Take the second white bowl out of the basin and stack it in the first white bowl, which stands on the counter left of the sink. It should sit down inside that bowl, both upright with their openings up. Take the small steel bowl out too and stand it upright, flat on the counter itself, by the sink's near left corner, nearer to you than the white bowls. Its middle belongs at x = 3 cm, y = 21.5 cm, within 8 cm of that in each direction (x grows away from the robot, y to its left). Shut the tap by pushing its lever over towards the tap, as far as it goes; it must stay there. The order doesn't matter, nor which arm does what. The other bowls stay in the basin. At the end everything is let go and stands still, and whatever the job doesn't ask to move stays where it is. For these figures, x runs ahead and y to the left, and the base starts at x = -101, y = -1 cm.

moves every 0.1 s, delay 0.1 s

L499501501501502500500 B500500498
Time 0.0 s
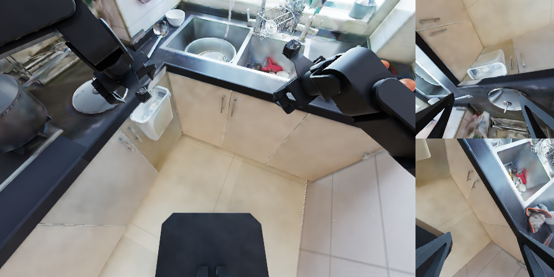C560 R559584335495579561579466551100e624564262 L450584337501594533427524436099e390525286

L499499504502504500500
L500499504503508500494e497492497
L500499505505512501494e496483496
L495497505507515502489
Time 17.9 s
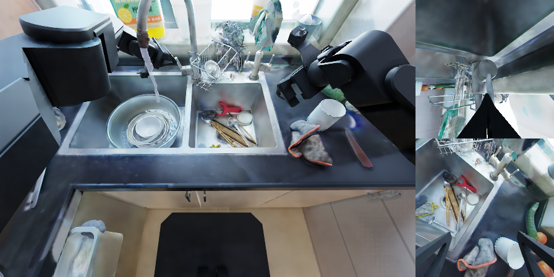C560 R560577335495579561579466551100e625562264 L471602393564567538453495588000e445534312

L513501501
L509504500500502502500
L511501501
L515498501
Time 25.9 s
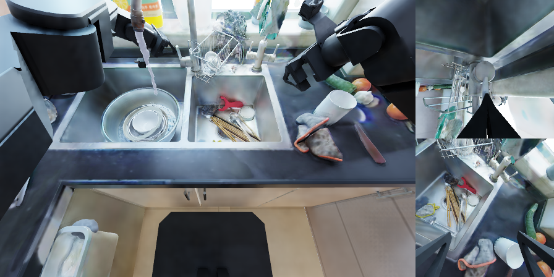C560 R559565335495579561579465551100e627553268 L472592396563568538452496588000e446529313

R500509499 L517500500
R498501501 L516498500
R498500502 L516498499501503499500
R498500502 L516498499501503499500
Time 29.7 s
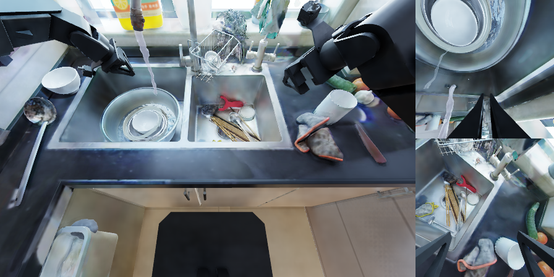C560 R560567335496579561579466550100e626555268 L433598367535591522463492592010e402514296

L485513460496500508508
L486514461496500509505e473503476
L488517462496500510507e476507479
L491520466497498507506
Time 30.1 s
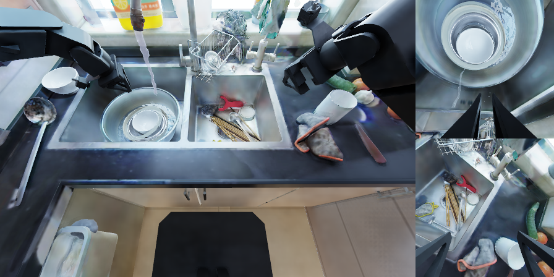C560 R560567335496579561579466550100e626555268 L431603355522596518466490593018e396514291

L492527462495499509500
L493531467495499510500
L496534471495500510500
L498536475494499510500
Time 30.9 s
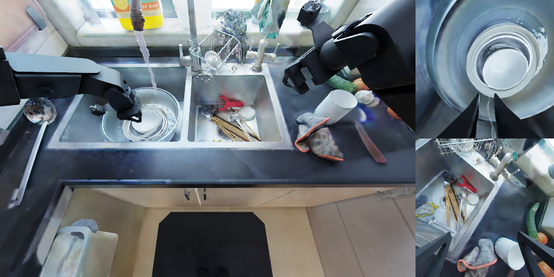C560 R560567335496579561579466550100e626555268 L437625338501600507472493596021e397524292

L491515498500497504500
L487514499500496503500
L484514499499496503500
L483512501500496503500
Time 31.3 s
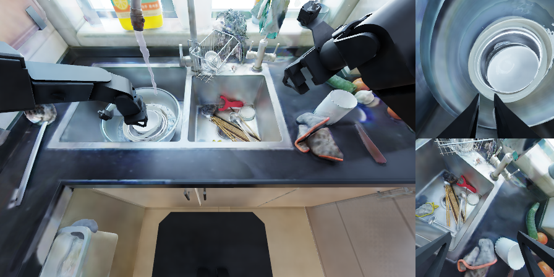C560 R560567335496579561579466550100e626555268 L439629337499600507472493596021e400528294

L484511501500497502500
L484512500500497502500
L483512500500496502500
L484510500499496502500
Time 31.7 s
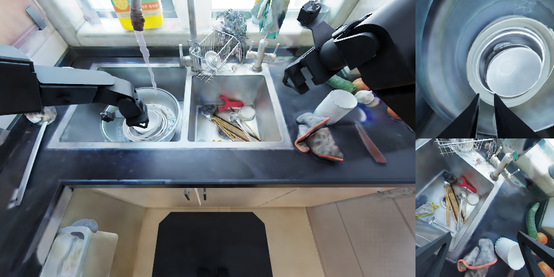C560 R560567335496579561579466550100e626555268 L439632338499600508473492596021e401529295

L483507500499496502500
L483504501500496502500
L484503499500497502500
L485503499500497502500
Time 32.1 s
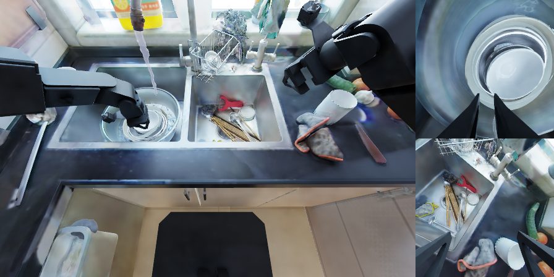C560 R560567335496579561579466550100e626555268 L438633338498600508472492596021e401530295

L485503499500497502500
L486503499500497502500
L489502499
L491501500
L493500500
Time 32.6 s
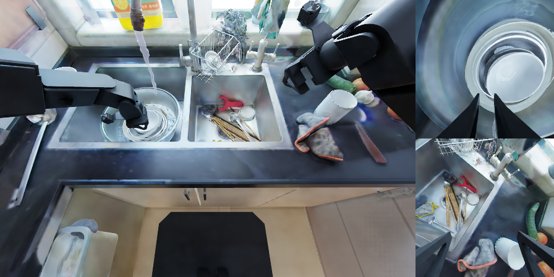C560 R560567335496579561579466550100e626555268 L436634338497600507471492595021e401531295

L497500500
hold
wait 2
L502509501
L504516501
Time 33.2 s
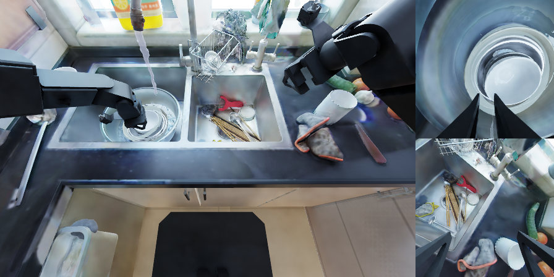C560 R560567335496579561579466550100e626555268 L435634338497600508470492595021e401531295

L504515501
L508512503
L509509506
L506510504
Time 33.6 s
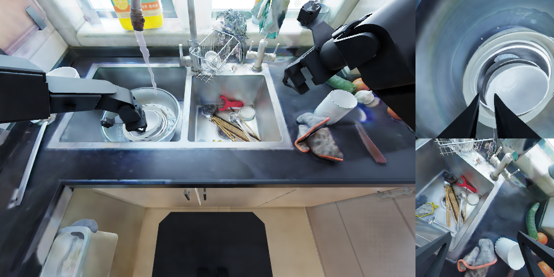C560 R560567335496579561579466550100e626555268 L434640338496600508469492595021e402534295

L506508501
L506506502
L508506503
L508508503
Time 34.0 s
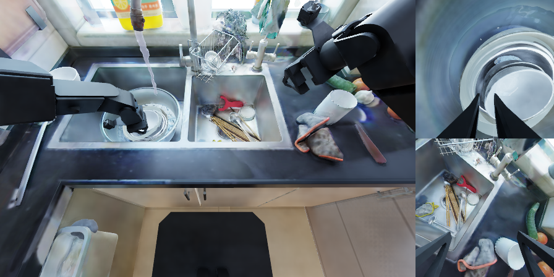C560 R560567335496579561579466550100e626555268 L434642338496600508469492595021e403536296

L508508502
L507506502
L507503502
L507501503
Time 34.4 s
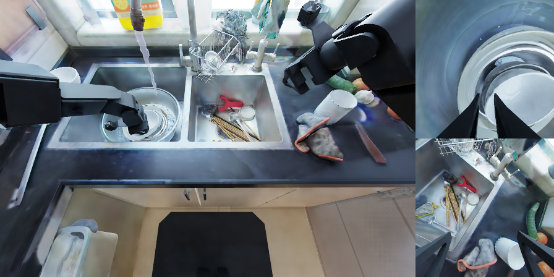C560 R560567335496579561579466550100e626555268 L434645338496600507469492595021e404537296

L508501502
L508501502
L508501502
L508500502
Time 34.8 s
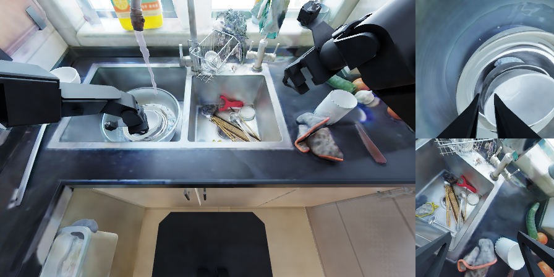C560 R560567335496579561579466550100e626555268 L434645339496600508469492595021e405537296

L506500502
L503500501
hold
hold
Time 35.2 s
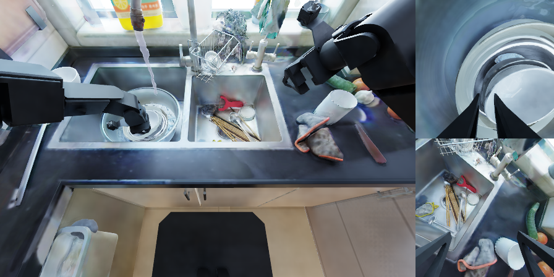C560 R560567335496579561579466550100e626555268 L435645339496600508470491595021e406538297

L501500500500500499478
L500499500500500499478
L499500500499500500490
L499500500499500500491
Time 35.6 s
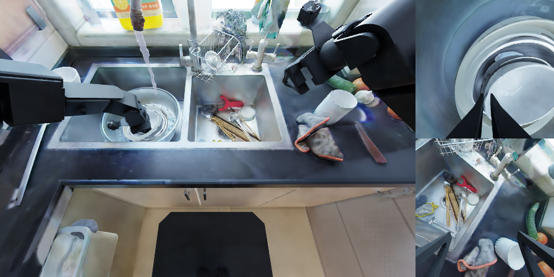C560 R560567335496579561579466550100e626555268 L436645339497600508470492595010e406538297

L500500500500500500491
hold
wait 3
L499488499
L498477499
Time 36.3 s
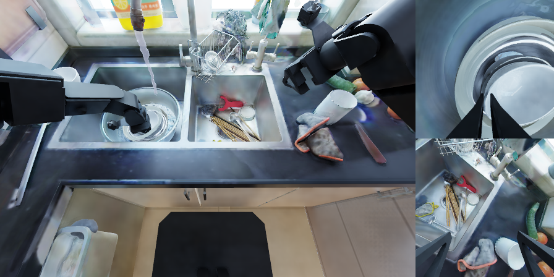C560 R560567335496579561579466550100e626555268 L436645339496600507470492595010e405536297

L499464501
L495457504501499499492
L493449508503495499493
L494446509504492500493
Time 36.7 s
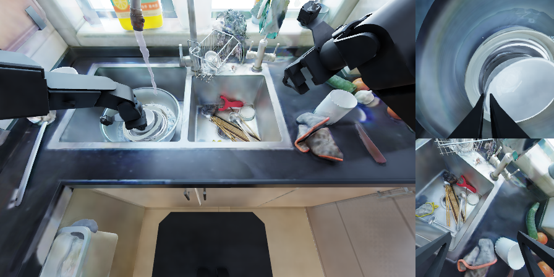C560 R560567335496579561579466550100e626555268 L434633337495600505468494595008e400530294

L491446510504487501493
L489446512504483501493
L488449513505483501493
L487450512505482501493
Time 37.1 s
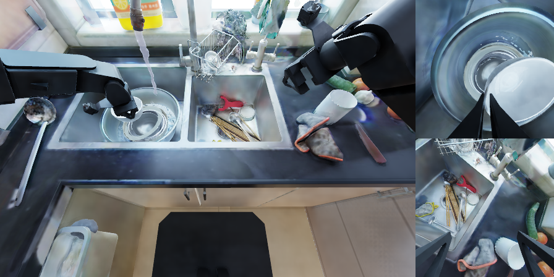C560 R560567335496579561579466550100e626555268 L429615340489599505448490585008e394521290

L486453513505482502493
L485455514505483502493
L483457517505482501493
L480459519505481502493
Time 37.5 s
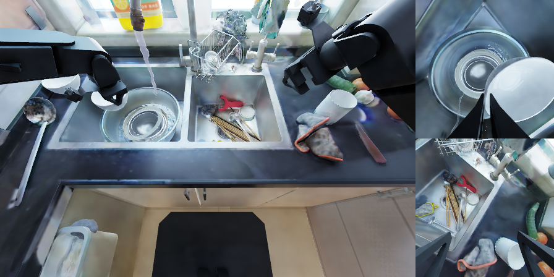C560 R560567335496579561579466550100e626555268 L422601344483598505429484568008e391515286

L477463523505481502493
L474465526505481502493
L471468529505480503493e509480506
L472471531505481503493e513480509
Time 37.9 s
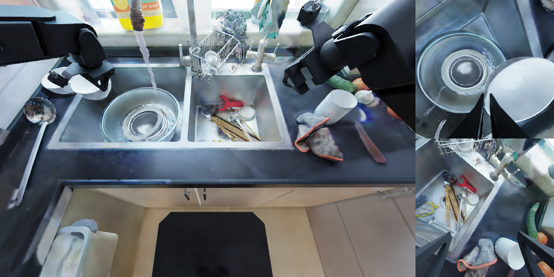C560 R560567335496579561579466550100e626555268 L413592349479598501414481547008e391511286

L481477525504489504493
L482481524504488502493
L478481525503485502493
L479482524504487503493
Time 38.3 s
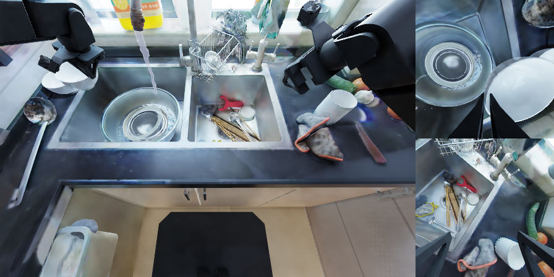C560 R560567335496579561579466550100e626555268 L405587357474596499408475531008e395507289

L478483523504488502493
L473484522503487501493e514494511
L472485522503488501493e515495511
L471488515503492503493
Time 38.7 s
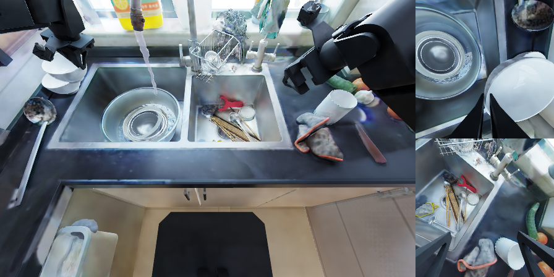C560 R560567335496579561579466550100e626555268 L396584364472596496405473516008e399507293

L474490511503495501493
L477494507502497501493
L481496506502497501493
L491499504
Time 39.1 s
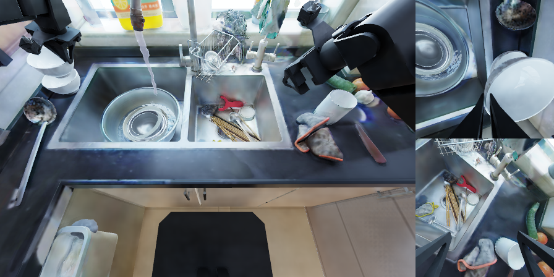C560 R560567335496579561579466550100e626555268 L388582366471596497405471511008e400507294

L493500503
L493499503
L492498503
L491498503
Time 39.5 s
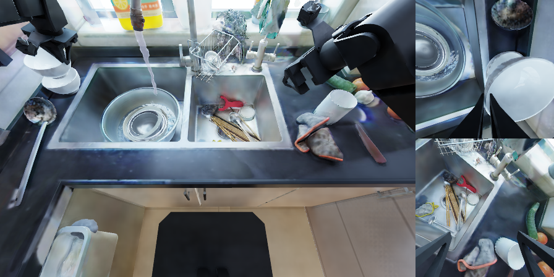C560 R560567335496579561579466550100e626555268 L385583366471596497405471511008e401508294

L492498503
L492499503
L494498503
L497498502
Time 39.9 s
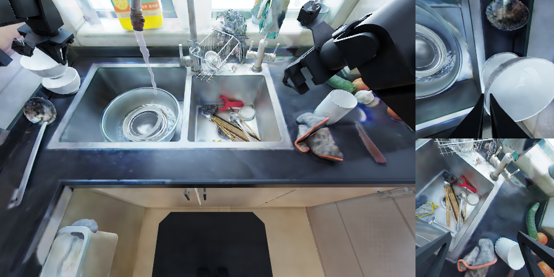C560 R560567335496579561579466550099e626555268 L382584366471596497405471511008e401509294

L499497503
L501497503
L500497502
L501497503
L501497503
L501497503
L500498501
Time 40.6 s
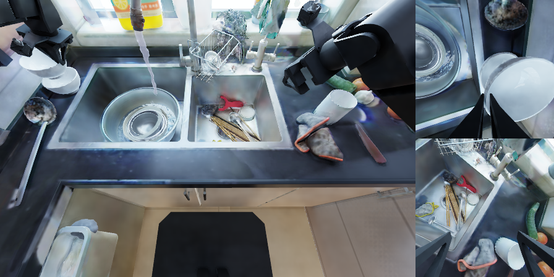C560 R560567335496579561579466550099e626555268 L382583367470595497405471511008e401510295

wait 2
L498505502500499496493
L495510503500499492493
L492515504500497491493
L491515502500497493493
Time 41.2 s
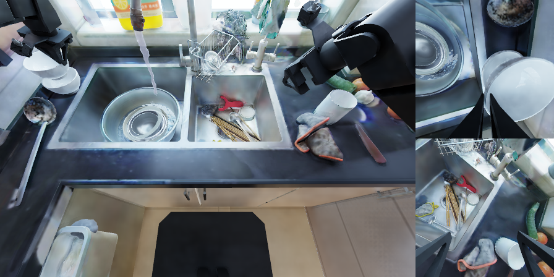C560 R560567335496579561579466550099e626555268 L381587368479598497403479512008e402512296

L493509503500497496493
L496506502500498498493
L498506503
L500507501501499498493
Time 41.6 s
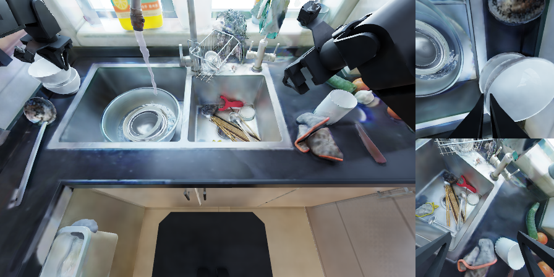C560 R560567335496579561579466550099e626555268 L379590368482598496402482510008e405516298

L500506500
L501506499
L500506500
L500507500
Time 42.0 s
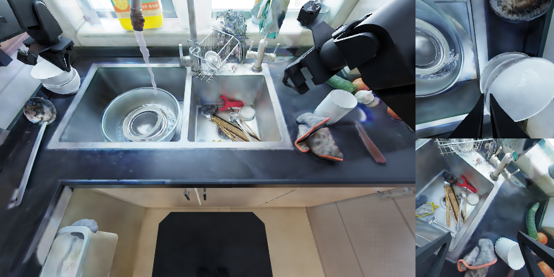C560 R560567335496579561579466550099e626555268 L379592368482598496402483510008e406518299

L500505500
L502502501
hold
hold
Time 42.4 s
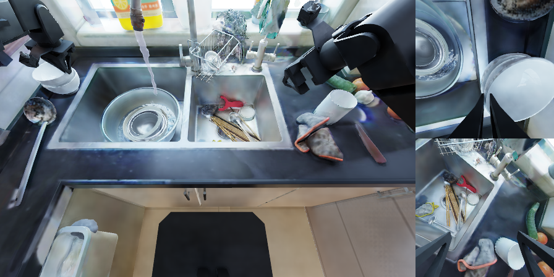C560 R560567335496579561579466550099e626555268 L379593368482598496402483510008e406519299

hold
L501500501500500499521
L501500500500500499521
L501500500500500500517
L502502499
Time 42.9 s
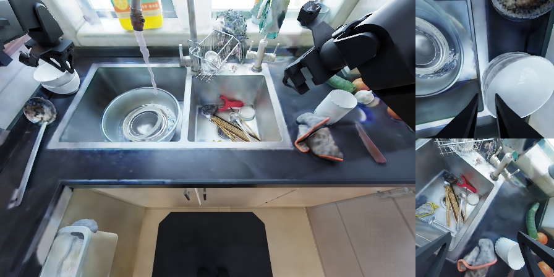C560 R560567335496579561579466550099e626555268 L379593369483598497402483509027e406519299

hold
hold
hold
hold
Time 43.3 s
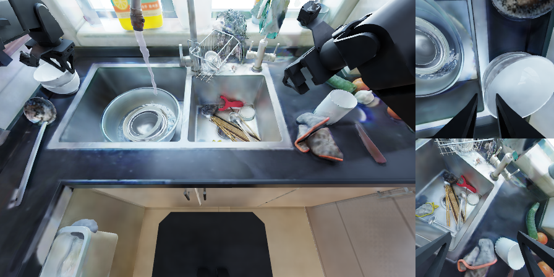C560 R560567335496579561579466550099e626555268 L379593369483599497402484509027e406519299

hold
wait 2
L501489500
L503478501
L515470497501500498500
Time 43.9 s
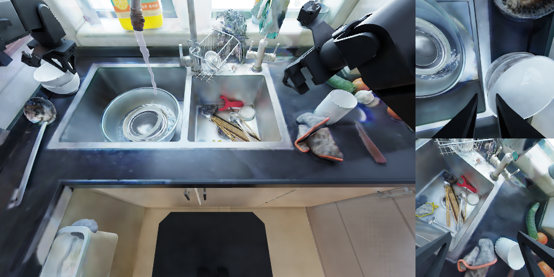C560 R560567335496579561579466550099e626555268 L382592369484599495402484511027e404516298

L521467491502498498500
L531482483501501497500
L538496481500502496500
L540502480500502496500
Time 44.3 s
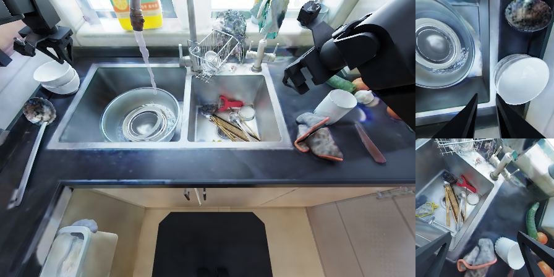C560 R560567335496579561579466550099e626555268 L390584364486599496401486505027e398509292

L526501487500502497500e493490492
L524501489501501497500e495491494
L523504488501499499500
L533511482500500496500
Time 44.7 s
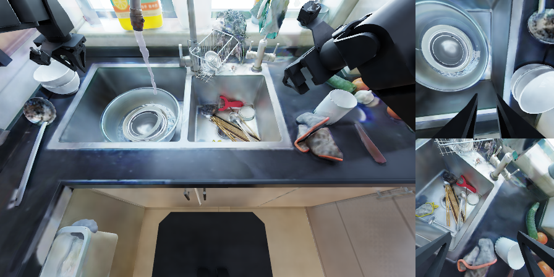C560 R560567335496579561579466550099e626555268 L401586359489599497401489504027e395507289

L522507487500500497500
L514515490500500497500
L512525492501498496500
L515536487500498496500
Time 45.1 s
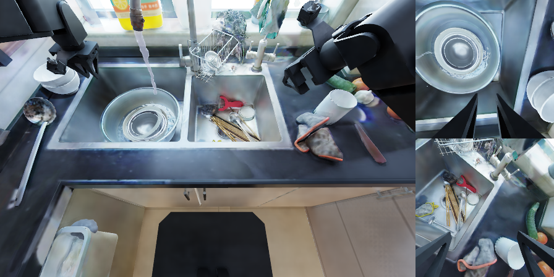C560 R560567335496579561579466550099e626555268 L409592356493600499400494503027e394509288

L509525489499498497500
L505523493499499497494
L502527499501497497494
L502538497500497497500
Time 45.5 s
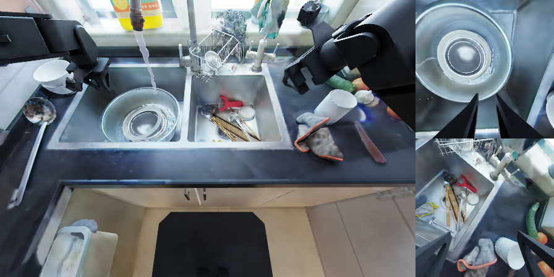C560 R560567335496579561579466550099e626555268 L413602353498600499400498502021e394515289

L498529497499497499500
L501525501500498498500
L505527505501498497500
L504537502500497497500
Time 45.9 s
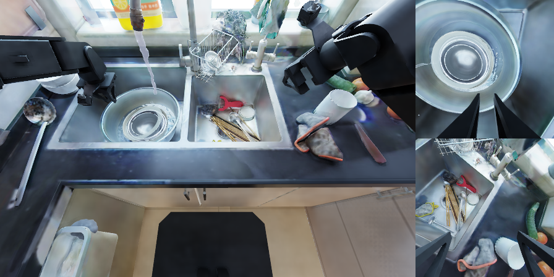C560 R560567335496579561579466550099e626555268 L414614352501600500400501500021e395521290

L502529499
L499524501
L500521506
L502525504501498499500
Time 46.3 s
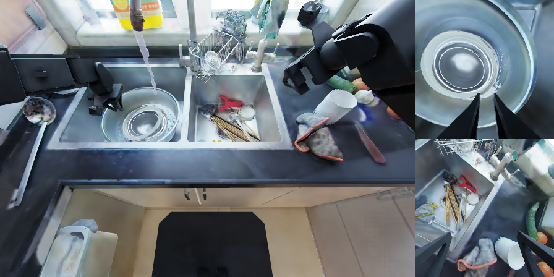C560 R560567335496579561579466550099e626555268 L414625351502600499400502499021e397528292

L502525499
L499518501
L499512505
L501510505
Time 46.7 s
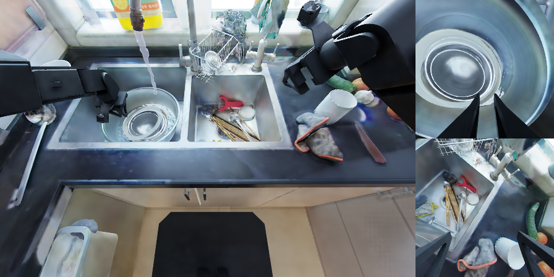C560 R560567335496579561579466550099e626555268 L415633350503600499400503498021e400533293

L501509503
L500509502
L500509502
L501509503
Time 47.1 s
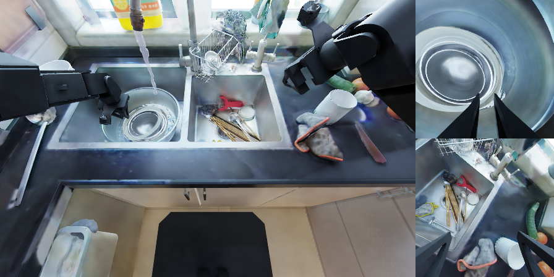C560 R560567335496579561579466550099e626555268 L415636350503600499400503498021e401535294

L501507503
L501504503
L500502503
L501501503
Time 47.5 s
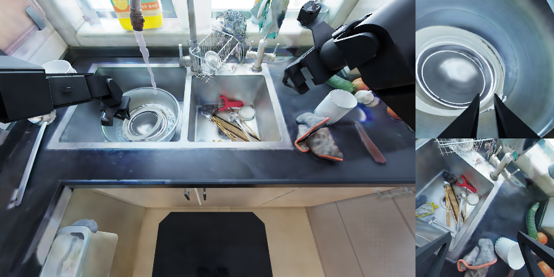C560 R560567335496579561579466550099e626555268 L415638351503600499400503498021e402537295

L501501502
L501501502
L501501502
L501501502
hold
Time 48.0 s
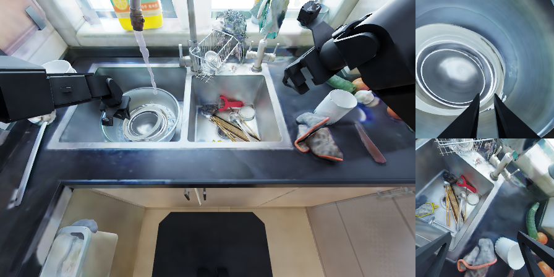C560 R560567335496579561579466550099e626555268 L415638351503600499400503498021e403537295

hold
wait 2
L503506499
L506513497
L506517495
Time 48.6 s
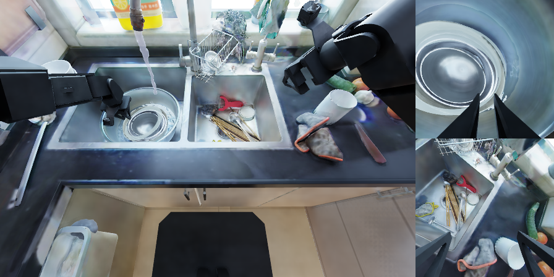C560 R560567335495579561579466550099e626555268 L416640351503600500400503497021e403538295

L504516496
L500508500
L499506501
L500506502
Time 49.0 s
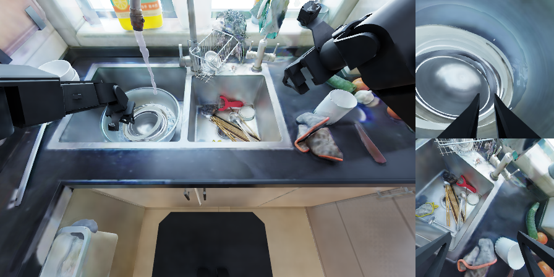C560 R560567335495579561579466550099e626555268 L417644350503600499400503498021e406542296

L501509500
L501506500
L500504500
L500504501
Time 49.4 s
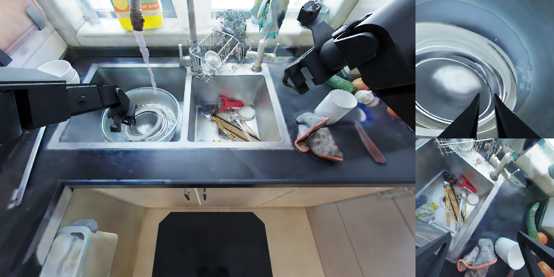C560 R560567335495579561579466550099e626555268 L417647350503600499400503498021e407544296

L502507500
L503507500
L501504499
L500502498
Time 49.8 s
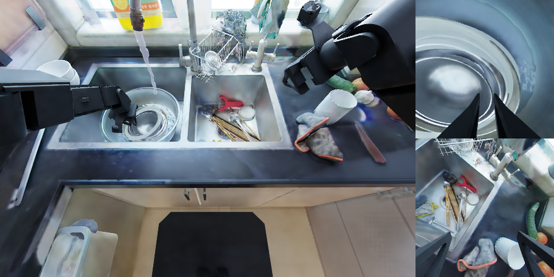C560 R560567335495579561579466550099e626555268 L418648351503600500400503497021e408545297

L500502498
L500502498
L499502498
L499502498
L499502498
L500502498
L500501498
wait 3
L500501499499500500479
L500501499499500500479
